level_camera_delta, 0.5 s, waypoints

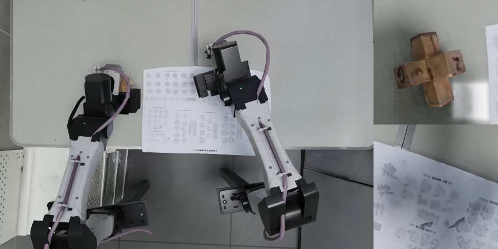R 91 856 172, -11 94 33, 95 0 30, 94. L -205 892 136, 3 87 50, 100 0 -6, 92. Camera 990, 0 100 4, 100 0 0

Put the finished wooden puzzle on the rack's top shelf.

R500500500500500500501 L499567537499501500501
